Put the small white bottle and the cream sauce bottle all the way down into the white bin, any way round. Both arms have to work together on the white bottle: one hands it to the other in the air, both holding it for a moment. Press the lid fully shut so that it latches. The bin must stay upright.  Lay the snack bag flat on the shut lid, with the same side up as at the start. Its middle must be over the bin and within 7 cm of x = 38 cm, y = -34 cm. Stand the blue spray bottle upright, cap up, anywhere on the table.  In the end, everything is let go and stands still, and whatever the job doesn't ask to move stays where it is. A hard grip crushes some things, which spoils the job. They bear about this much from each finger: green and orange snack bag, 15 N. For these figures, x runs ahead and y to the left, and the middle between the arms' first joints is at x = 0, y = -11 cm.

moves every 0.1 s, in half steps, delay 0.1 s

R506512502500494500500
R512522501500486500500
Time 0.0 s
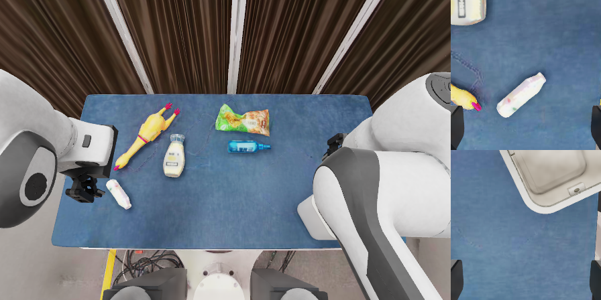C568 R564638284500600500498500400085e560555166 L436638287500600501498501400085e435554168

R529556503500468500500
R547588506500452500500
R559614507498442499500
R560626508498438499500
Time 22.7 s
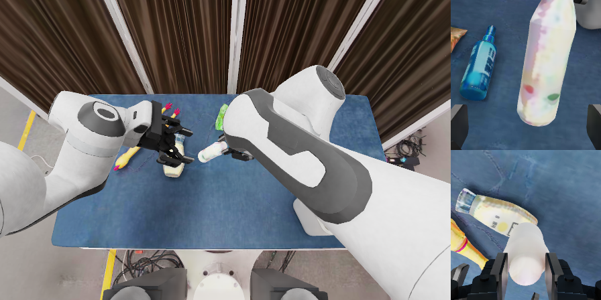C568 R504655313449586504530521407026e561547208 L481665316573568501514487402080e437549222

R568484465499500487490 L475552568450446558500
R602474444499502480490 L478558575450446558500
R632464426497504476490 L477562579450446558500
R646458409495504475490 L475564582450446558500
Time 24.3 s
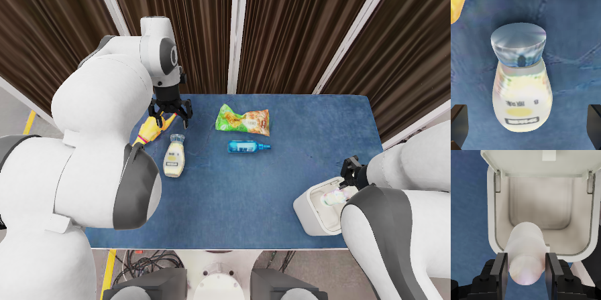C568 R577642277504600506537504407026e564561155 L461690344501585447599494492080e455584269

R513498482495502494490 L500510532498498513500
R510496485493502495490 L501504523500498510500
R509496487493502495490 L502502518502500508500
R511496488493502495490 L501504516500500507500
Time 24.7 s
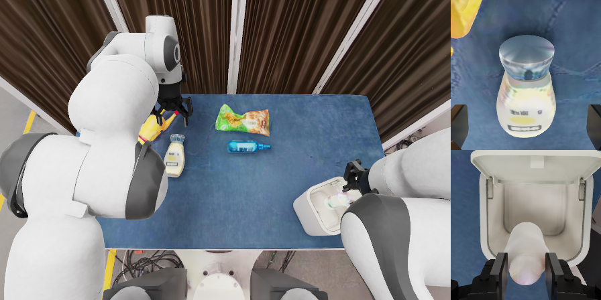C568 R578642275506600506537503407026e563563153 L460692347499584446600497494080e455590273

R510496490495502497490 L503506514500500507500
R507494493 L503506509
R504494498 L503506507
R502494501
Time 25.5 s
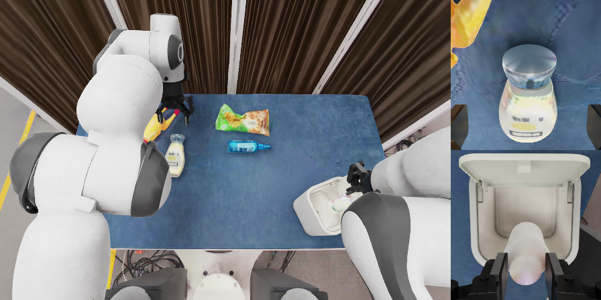C568 R580641274508600504536500407026e561562153 L461693349496584446600501494080e456593274

L501496496
L501496496
L501496496
L501496496
L501496496
L501498496
L501498496
L501498496
L499500494
L499500497
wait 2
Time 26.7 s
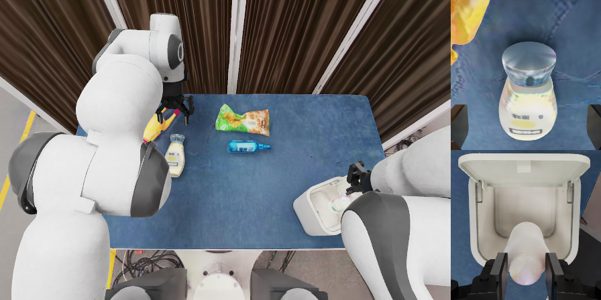C568 R580642274508600503536500407026e561562153 L461692349496584445600501494080e456593274

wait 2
R499516502 L501516496
R499532502 L501530488501502498500
R499556504 L502554480
R499576504 L502574472503506499500
R499588504 L503578471502506497500
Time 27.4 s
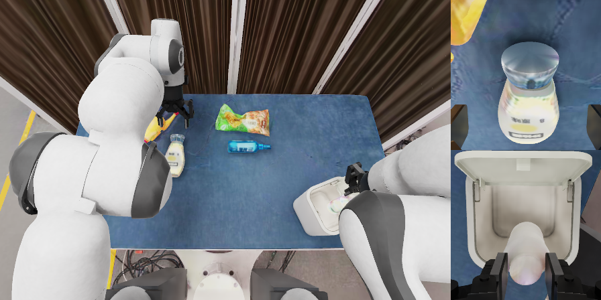C568 R579645274508600502537499407026e561561155 L461696346496583445600501494080e457593273

R501594503 L503576471502508497500
R503594502 L501566474503506495500
R506592502 L500558478503506495500
R506592502504504498490 L500548483503506495500
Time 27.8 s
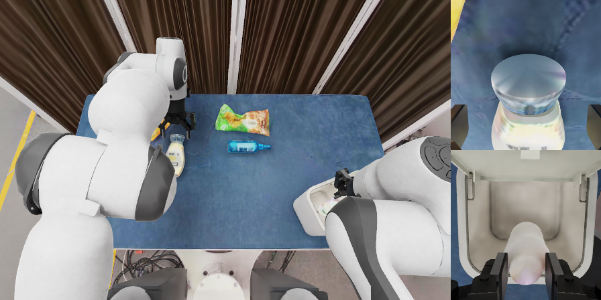C568 R578657274507600502538499407026e562558159 L461706341494583444600502493080e458593273

R507590500504504498490 L501542488503504495500
R506588499504506498490 L503528495503504495500
R503586499504506498490 L503518502505504493500
R499578497505504496490 L504512508505504493500
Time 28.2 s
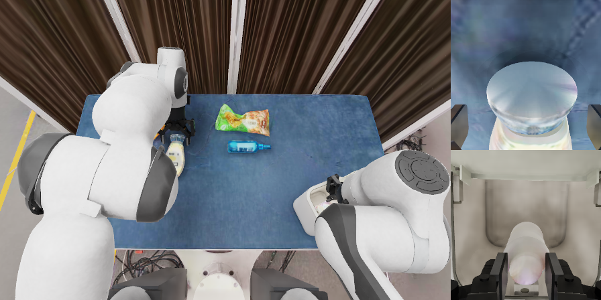C568 R578669274506600502538499407026e562554166 L460711337494583444600503493080e459593273

R495572497504504498490 L506508509505504493500
R493564495504504498490 L506506509505504493500
R493558495504504498490 L506506509505504493500
R495552497504504498490 L505506506503502495500
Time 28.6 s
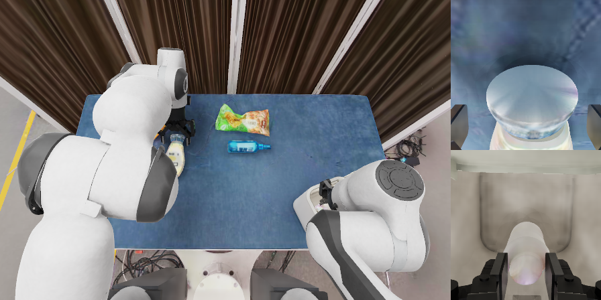C568 R578678274507600502538499408026e563551174 L460712338494583445600502492080e459593273

R491550499506504499490 L505504503
R487542501504504501490 L503502502
R484538501506504502490
R486526503506504502490
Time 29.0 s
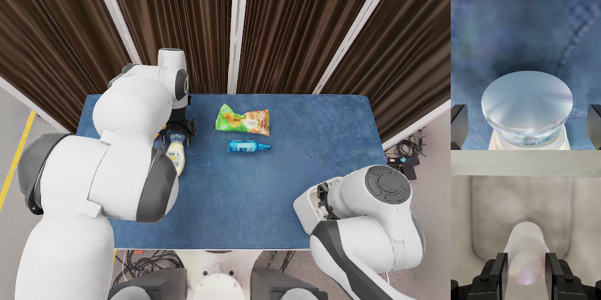C568 R579685273508600501538498407026e571550180 L461712338494584446600501490080e459593273

R489516502506504502490
R489510502506504502490
R488506504506504502490
R488506504506502502490
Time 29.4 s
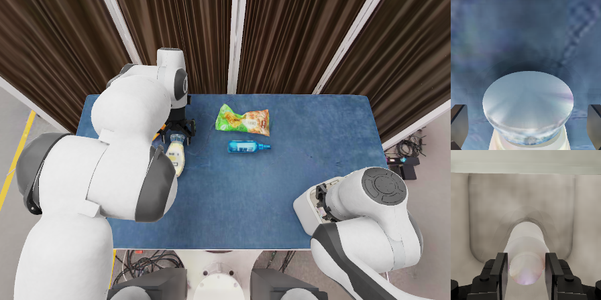C568 R579686273508600501537498407026e573550182 L460712338495584446600500491080e459593273

R488506504506502502490
R487506501
R487506501
R487506501e493498503
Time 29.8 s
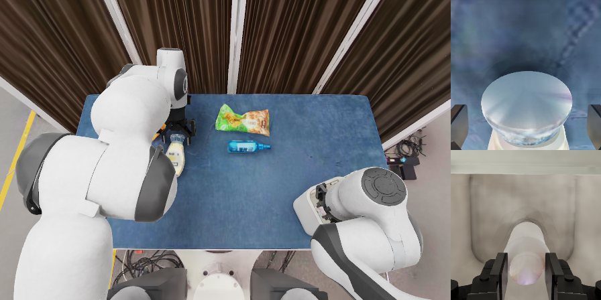C568 R578686273509600502537498407026e573550182 L461712338495584446600500491080e459593273

R487506501e491498503
R487506501
R488506499
R488506499
R489506498e491498503
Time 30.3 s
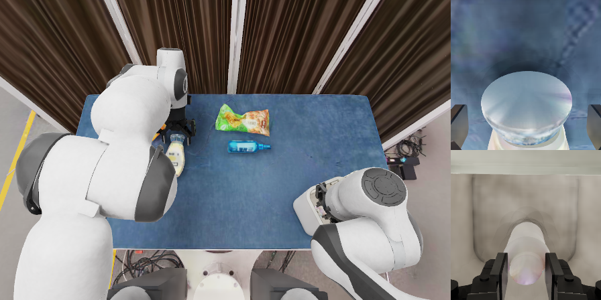C568 R578686274508600502537499407026e574550182 L461712338495584446600500491080e459593273

R489506498e491498503
R491506496
R492506494
R493506493
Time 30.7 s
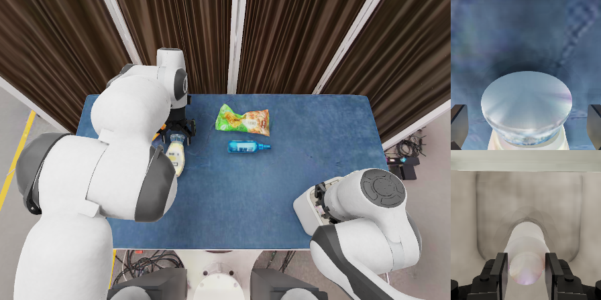C568 R578686274508600504537500407026e573550182 L461712338495584446600500491080e459593273

R495506494
R495506494e493498503
R495506494499502502514 L500500500500500500460
R496506492499502502514 L500500500500500500460
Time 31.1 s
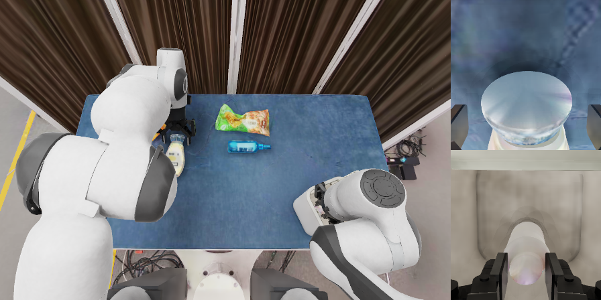C568 R578686274508600504537500407026e573550182 L461712338495584446600500491078e459593273

R496506492499502502514 L500500500500500500460
R497504493500502500508 L500500500500500500460
L500500500500500500460
R503498502 L500500500500500500460
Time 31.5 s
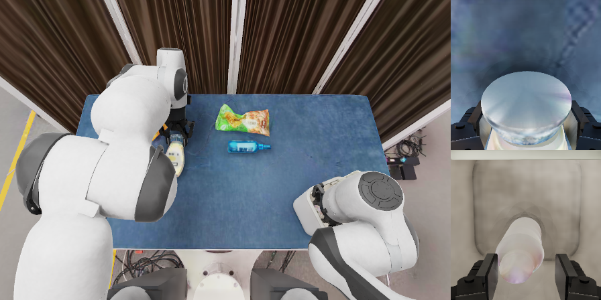C568 R577688273508600503536501407040e573550182 L461712338495584446600500491048e459593273

R503496502 L499500502500502500460
R503496502 L499500502500502500460
R502496501 L499500502500502500460
R502496501
